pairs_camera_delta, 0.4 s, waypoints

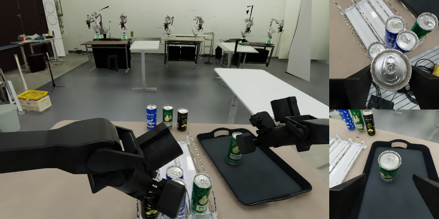R 303 116 668, -27 26 93, 94 -15 32, 86. L -37 196 446, 19 54 82, 89 25 -38, 48. Camera 552, 2 -88 -47

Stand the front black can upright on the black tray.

R: position x=+0 y=+0 z=+0 rotation rx=-0.1 ry=+0.0 rz=+0.2 | L: position x=+2 y=-5 z=-21 rotation rx=+0.7 ry=-0.1 rz=-1.2 grip=-41
